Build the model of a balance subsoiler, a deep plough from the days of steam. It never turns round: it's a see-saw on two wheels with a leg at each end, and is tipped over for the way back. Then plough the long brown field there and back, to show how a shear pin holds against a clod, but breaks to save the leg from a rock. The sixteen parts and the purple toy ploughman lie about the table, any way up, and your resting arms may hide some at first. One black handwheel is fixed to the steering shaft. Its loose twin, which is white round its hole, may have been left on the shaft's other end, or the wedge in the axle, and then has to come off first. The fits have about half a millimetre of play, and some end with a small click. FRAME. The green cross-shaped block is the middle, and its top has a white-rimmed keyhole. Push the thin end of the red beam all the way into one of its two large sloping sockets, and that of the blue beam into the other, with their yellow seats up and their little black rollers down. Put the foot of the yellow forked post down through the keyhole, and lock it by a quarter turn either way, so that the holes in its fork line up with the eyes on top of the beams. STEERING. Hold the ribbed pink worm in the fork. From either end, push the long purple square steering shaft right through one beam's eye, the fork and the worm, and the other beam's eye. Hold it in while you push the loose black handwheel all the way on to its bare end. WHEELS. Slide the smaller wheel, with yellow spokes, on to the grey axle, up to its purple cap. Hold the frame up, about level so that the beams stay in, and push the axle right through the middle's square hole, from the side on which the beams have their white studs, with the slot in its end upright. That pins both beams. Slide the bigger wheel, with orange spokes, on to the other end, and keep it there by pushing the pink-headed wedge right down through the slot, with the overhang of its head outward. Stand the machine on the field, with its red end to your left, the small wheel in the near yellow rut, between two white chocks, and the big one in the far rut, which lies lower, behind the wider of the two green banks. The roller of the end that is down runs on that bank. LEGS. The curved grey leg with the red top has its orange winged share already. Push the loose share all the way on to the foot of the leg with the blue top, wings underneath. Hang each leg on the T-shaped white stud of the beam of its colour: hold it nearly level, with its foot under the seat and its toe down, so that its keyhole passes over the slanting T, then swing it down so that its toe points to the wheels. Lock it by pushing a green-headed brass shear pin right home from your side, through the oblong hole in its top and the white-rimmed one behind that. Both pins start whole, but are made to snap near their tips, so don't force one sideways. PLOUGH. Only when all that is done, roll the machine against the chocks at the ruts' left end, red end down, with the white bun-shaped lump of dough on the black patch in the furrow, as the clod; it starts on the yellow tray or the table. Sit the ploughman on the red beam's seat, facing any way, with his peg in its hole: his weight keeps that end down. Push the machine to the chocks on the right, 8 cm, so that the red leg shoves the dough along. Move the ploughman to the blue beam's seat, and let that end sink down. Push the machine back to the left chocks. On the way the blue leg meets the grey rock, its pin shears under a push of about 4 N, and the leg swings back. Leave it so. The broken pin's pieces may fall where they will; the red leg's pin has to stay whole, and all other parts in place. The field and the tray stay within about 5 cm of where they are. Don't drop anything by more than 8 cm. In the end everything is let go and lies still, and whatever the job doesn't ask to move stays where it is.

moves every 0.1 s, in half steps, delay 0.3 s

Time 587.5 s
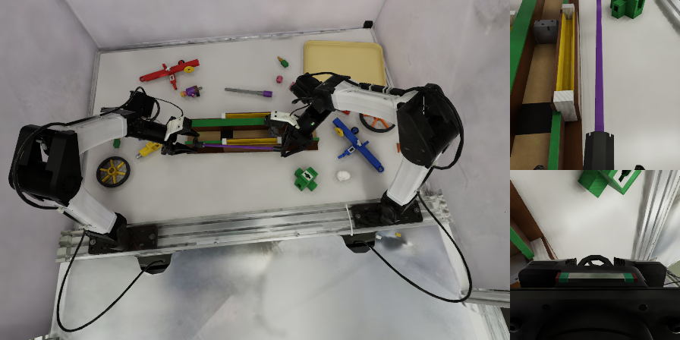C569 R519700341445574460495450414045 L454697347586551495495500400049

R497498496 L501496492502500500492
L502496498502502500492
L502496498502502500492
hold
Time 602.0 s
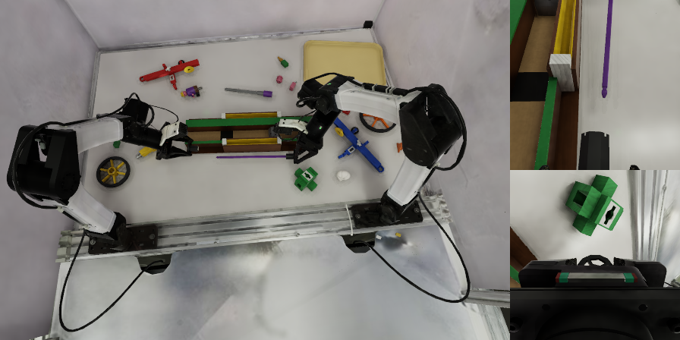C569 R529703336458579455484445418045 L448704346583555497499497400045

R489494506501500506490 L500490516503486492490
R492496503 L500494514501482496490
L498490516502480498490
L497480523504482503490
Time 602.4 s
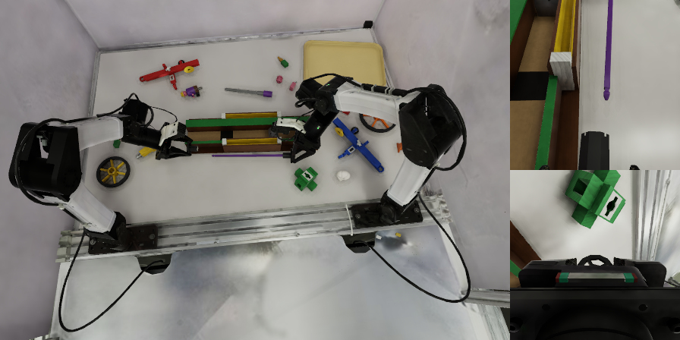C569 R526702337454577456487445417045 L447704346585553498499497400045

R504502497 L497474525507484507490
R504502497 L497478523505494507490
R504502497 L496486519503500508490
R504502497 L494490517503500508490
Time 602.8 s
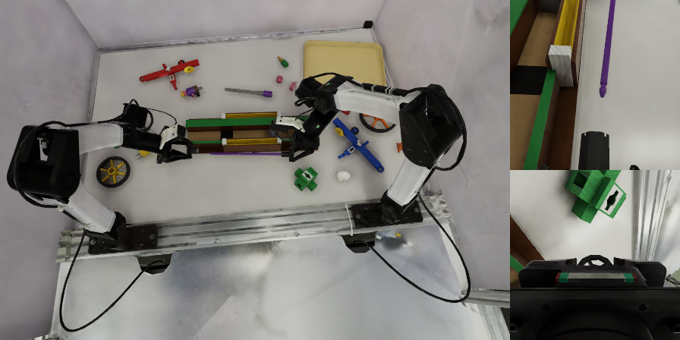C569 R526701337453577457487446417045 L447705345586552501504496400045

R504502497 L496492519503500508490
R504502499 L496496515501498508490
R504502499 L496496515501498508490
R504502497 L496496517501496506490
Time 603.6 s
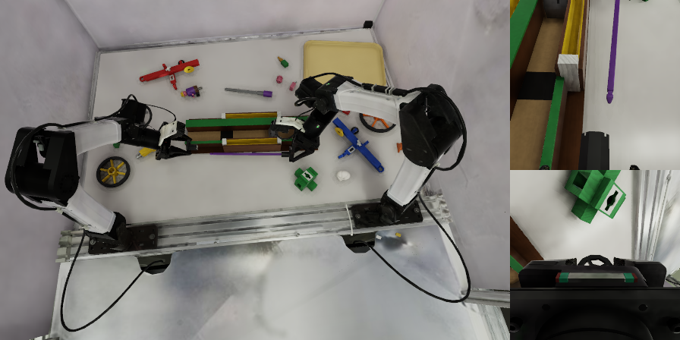C569 R526701337453577456487445417045 L447702347585553502503498400045

hold
hold
hold
hold
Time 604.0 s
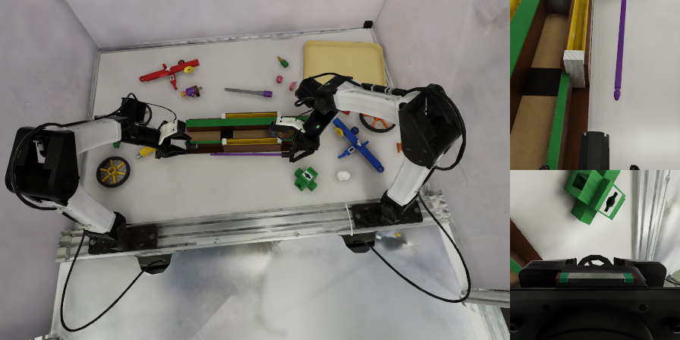C569 R526701337454577456487445418045 L447703348583555503504498400045

R509488505499502496490 L505498491504502499490
R517474510499504492490 L510498483506506499490
R518462528503502494490 L505498491504504499490
R518458546507500495490 L500498498504502499490
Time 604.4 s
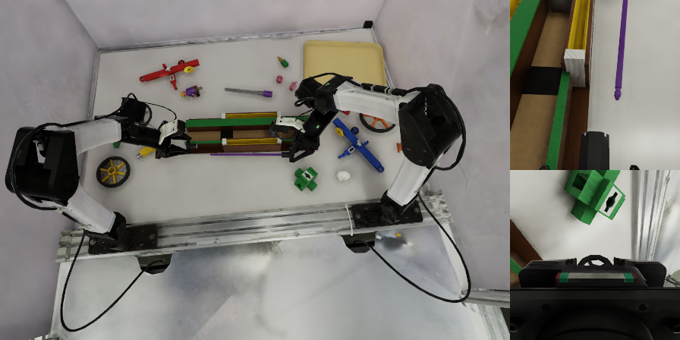C569 R526701337454577456487445418045 L447703348583555503505497400045

R522470588520496499490 L496498501
R529488623531492502490 L496498501
R541512652541486505490 L498478502504500499490
R547528667549482506490 L501456504
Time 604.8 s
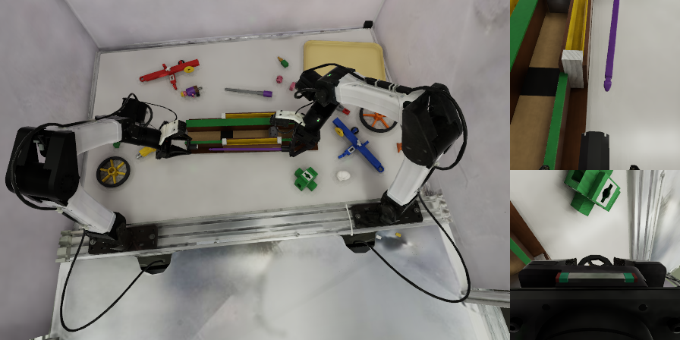C569 R525694343453578458487447416045 L447703347583555502504497400045

R559536666553478503490 L493442521501496504490
R564538665554476499490 L485432540499492510490
R574544660554474497490 L461450582499484524490
R580548659554474495490 L438476609495476539490
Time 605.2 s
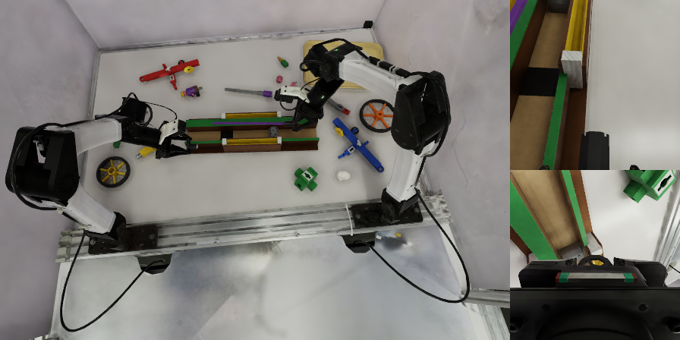C569 R529696364452582470491461409045 L447702347583555502504496400045

R584572630543476492490 L412516627491470550490
R583592604535478489490 L398550627483468557490
R559596567527482490490 L390578614483470557490
R540590543521488493490 L389588608487472554490
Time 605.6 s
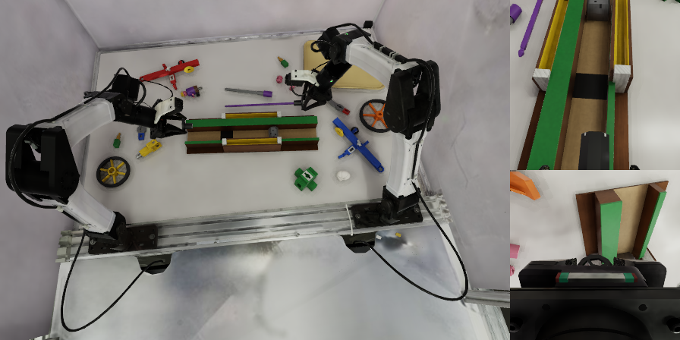C569 R539702387454587484499481402045 L443692363577563510512501401045

R504550530520488499490 L414600564491482542490
R483520524521490505490 L437606529492492531490
R485506522517494504490 L464590501494498519490
R490504513512496502490 L480572499500500512490
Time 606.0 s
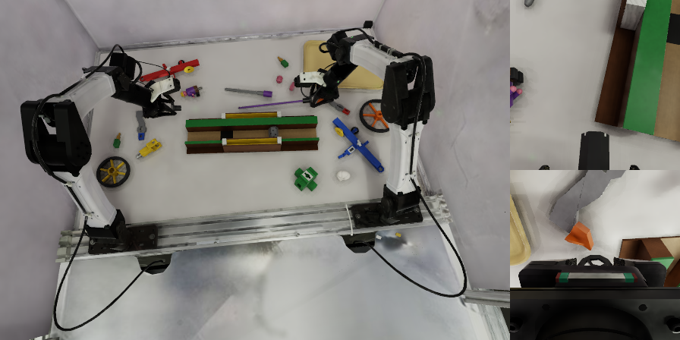C569 R547716397457590490506492401045 L427705385555582516527500404045

R495506505506496501490 L486546498503502508490
R498506500 L490526501505502505490
R500506498 L492514503506502503490
R500506498 L494512501504502501490
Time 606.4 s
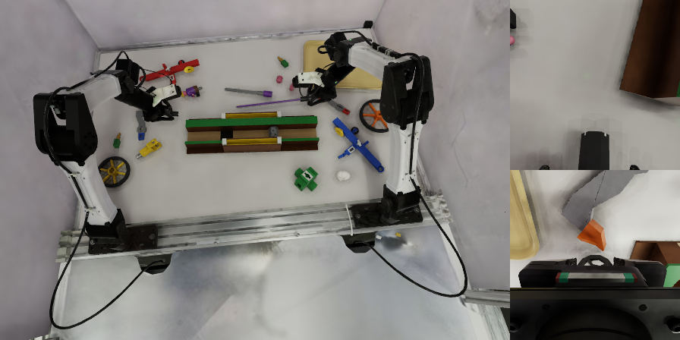C569 R545716400455589494508497400045 L424716384549586513529498404045

R500506498 L494512499
R499506496 L494512497
R500502498 L493510495
L494508497
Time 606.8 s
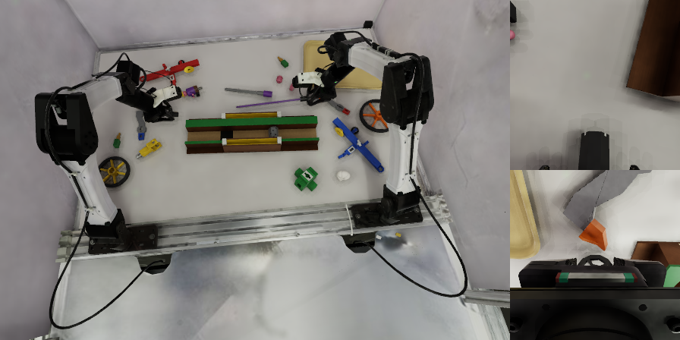C569 R545716400455589495508498400045 L424716385549586514529499404045

L496504499
hold
hold
hold
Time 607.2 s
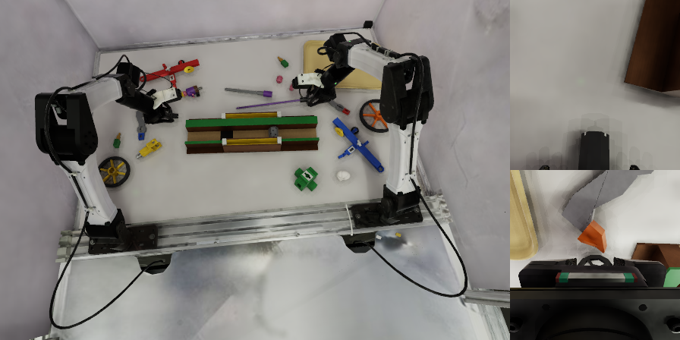C569 R545717400455589494509498400045 L423717384549586514528500404045

R504502501500502500490 L506502497500502498490
R508506503500504498490 L512504496
R508508503 L512508496
R508510503 L510510499
R504512501500502498490 L504510501
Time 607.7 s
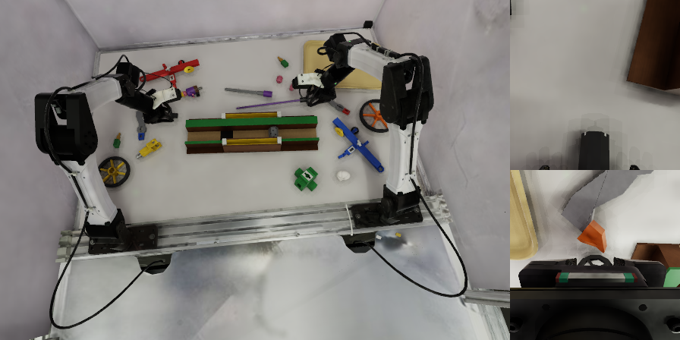C569 R545717400455589495509498400045 L423717385548586514528500404045

R502512498 L498512500500500500490
R502512498500500498490 L500512500
R504512497 L500512498
R504508497 L500512498
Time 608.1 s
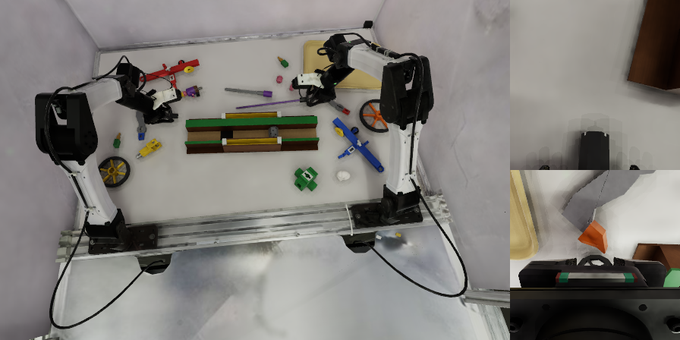C569 R545717400455589495509499400045 L423718385548586515528501404046

R504508497 L499512496
R506510497 L499512496
R506508497 L499512496
R500500500500500500490 L500500500500500500490
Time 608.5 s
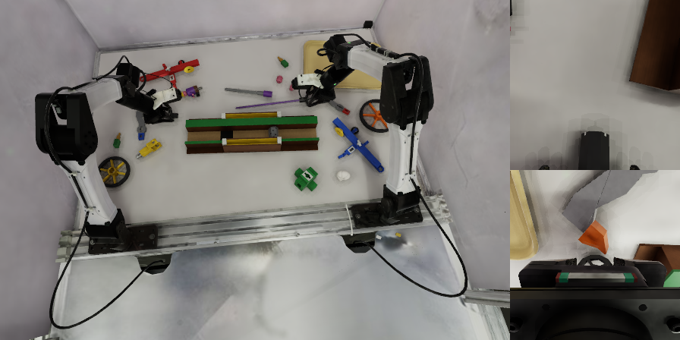C569 R544717400454589495509500400045 L423718385549586516528502404046

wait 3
R502502502
R507506505500504498490
R506508503
R506512503
R504514501500502500490
R500516498500500500490
R502514498
R502512500
R500500500500500500490
hold
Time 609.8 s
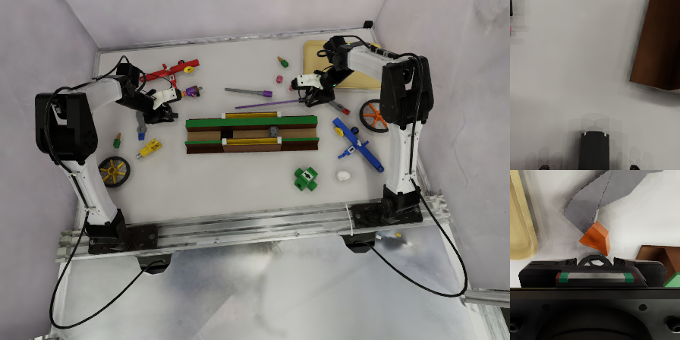C569 R544718400453588496509501400045 L423718385549586516527502404046

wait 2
R500500500500500500520 L506494501502502498519
R500500500500500500520 L512488500502502498519
R500500500500500500519 L506494501502500498517
L500496500500500500500
R511468509502502502500 L493464505504500497500
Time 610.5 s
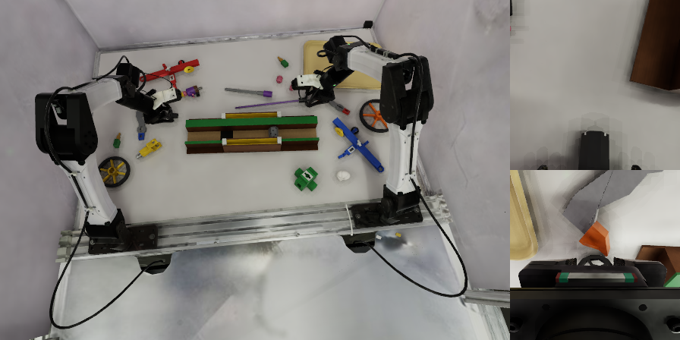C569 R544718400453588496509501400054 L423718385549586515527502404055

R522438517506504503500 L493432509507502495500
R521412493502498502500 L482402502509502493500
R518388471502492502500 L472372500509502493500
R499366432503480504500 L472344500511502494500
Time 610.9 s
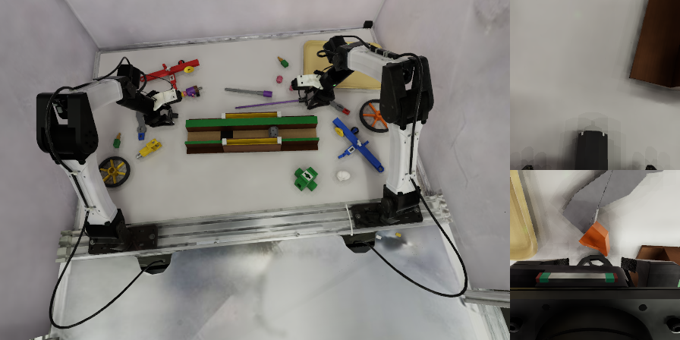C569 R544718400453588496510500400063 L422719384548586514527501404064

R483358399505472505500 L481324496513502492500
R473376362503464506500 L493338493511504492500
R465406329497456504500 L498364484507504493500
R471434316492452503500 L501420480499502494500
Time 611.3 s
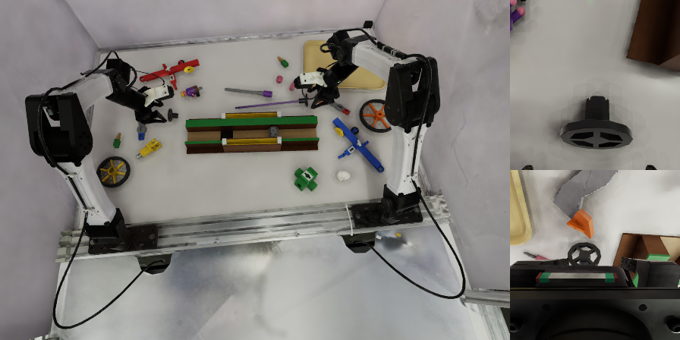C569 R545708395454589493514500401063 L417711384547587515528501404064

R484446317493452505500 L501464480496498497500
R498458319493454507500 L504472483
R506462320495454509500 L503470490
R512478331497454510500 L503470492
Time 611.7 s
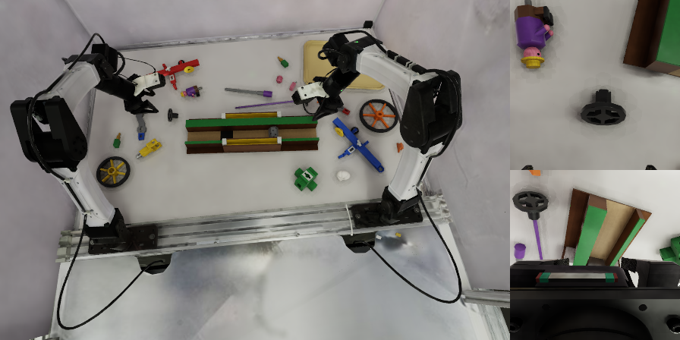C569 R540695371457589484536500407063 L415699384547587515527503404064

R515496341500454512500 L503468492
R514530375495464509500 L503468492
R508556406493474507500 L503468492
R489554451497488506500 L503470494
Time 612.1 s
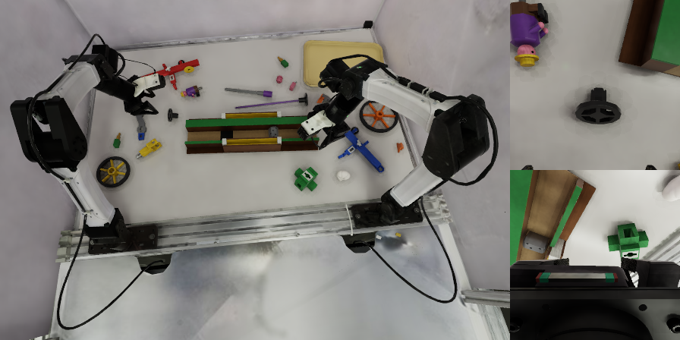C569 R541692344462588473557499418063 L415699384547587514527502404064

R478544475499494508500 L503470496
R473518496501500510500 L504476497
R478504503501504510500 L504486499
R486498502497506506500 L502496502
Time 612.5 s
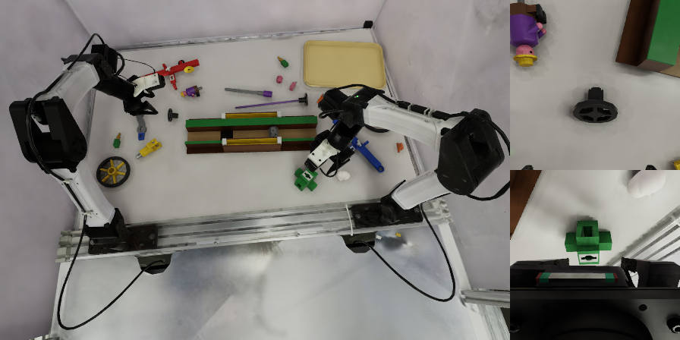C569 R544701328468588464568495427063 L415698383547587514527501404064

R490496499495506505500
R492494497494506503500
R493494495494506503500
R494494497494504503500 L502502502
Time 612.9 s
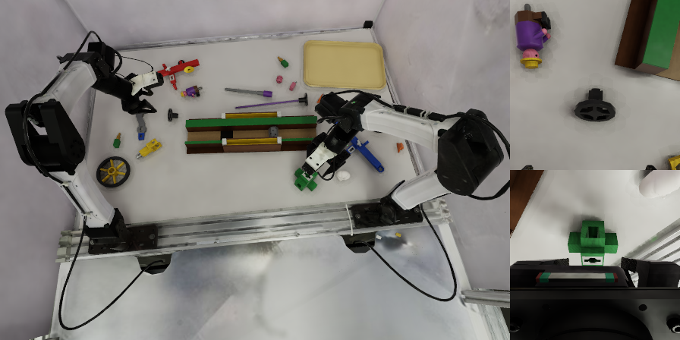C569 R542703328466588467570500428063 L415695382548587516528502404064

R496496497496502503500 L502504502
R496496499 L500504502
R498498500 L500504502
L500504502
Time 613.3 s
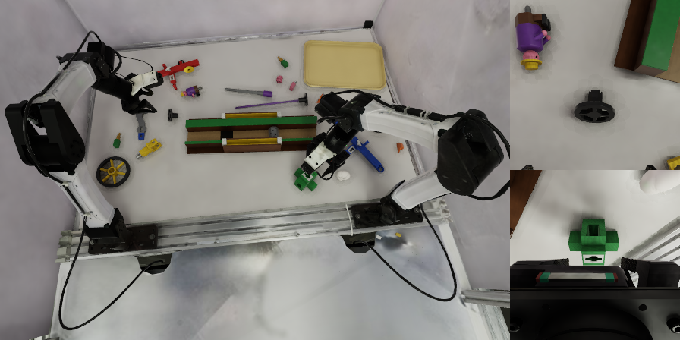C569 R541703328465587466569499427063 L415695382548586516528502404064

L500504502
hold
hold
hold
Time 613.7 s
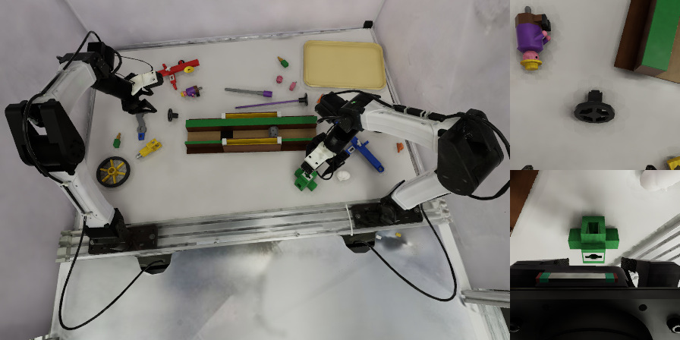C569 R541702328464586465568499427063 L415695382548586516528502404064

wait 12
R499516496500500498500
R497530492497500494500
R495540491
R494544489499500494500
R494544489
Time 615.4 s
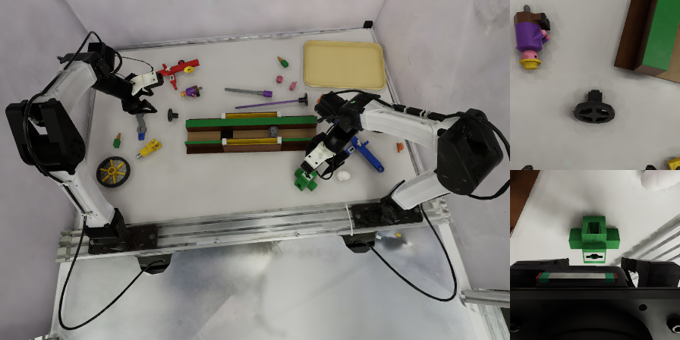C569 R541702328464586465568499427063 L415695382548586516528502404064

R494542489503504496500
R495542491504504497500
R497540490504504497500
R497532494502504498500
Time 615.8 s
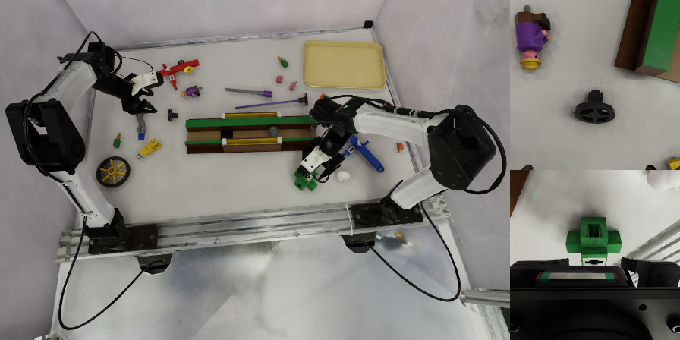C569 R539707326466586463570497428063 L415695383548586516528502404064

R497528496502504498500
R497528494
R501524494
R503522492
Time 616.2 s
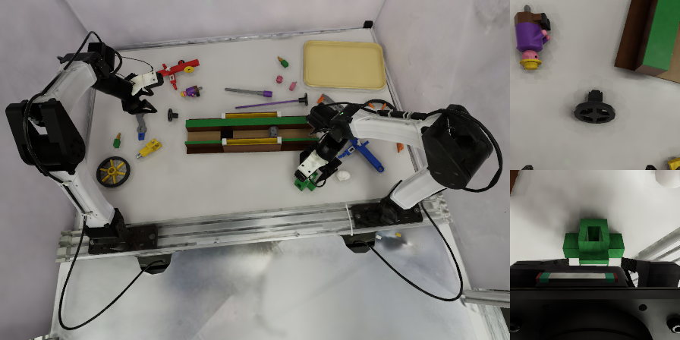C569 R537710325465587464570498428063 L415695383548586516528502404064

R505520495501504496500
R503512494500504500500
R503506492500504502500
R503504494500504502460
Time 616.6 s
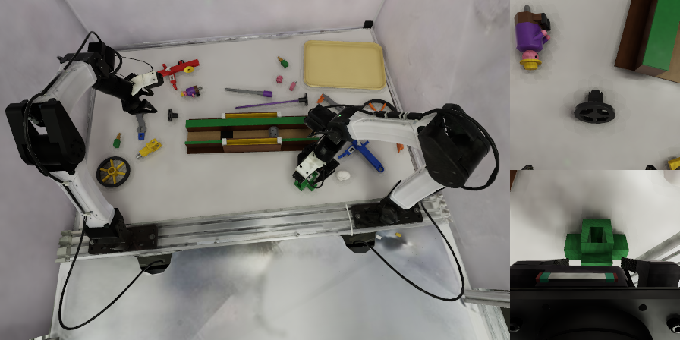C569 R536712325465587464570499428063 L415695383548586516528502404064

R503504494500504502460
R503502494500504502460
R503502494500502500467
R503502494500502502467
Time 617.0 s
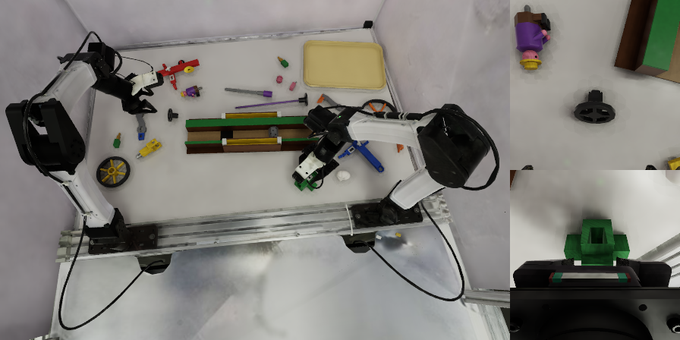C569 R536712325465587465569499428042 L415695383548586516528502404064

R503502494500502502467
R503502494
R503502494
R503502494
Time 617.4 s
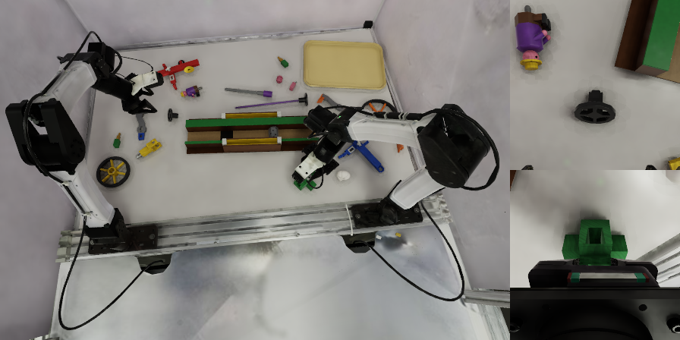C569 R536712325464587465569499427034 L415695383548586516528502404064

R503504496
R501502496
R501502496
R503502496
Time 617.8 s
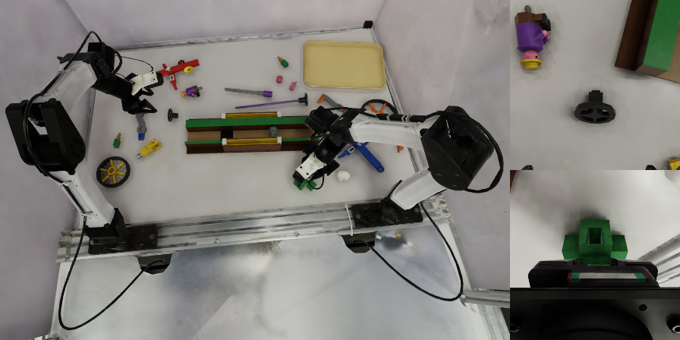C569 R536712325463587466568501427034 L415695383548586516528502404064

R503502496
R501502496
R501502496
R501502496
R501502496
R501502496
R501502496
R502502498
R502502498
R502502498
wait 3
R499480504502500500490
R495456511504500499490
R476434515506504499490
R451410529511508505490
R393418532513522508490
R354438528513534508490
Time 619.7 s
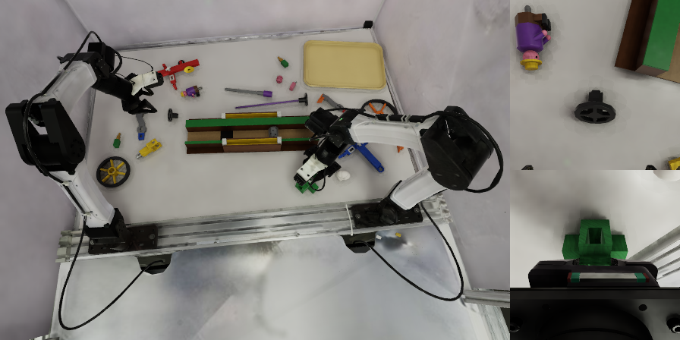C569 R538712322466586463569496427034 L415695383548586516528502404064

R326462523511546507490
R308476530511554507490
R298476543513562510490
R289466550516564514490
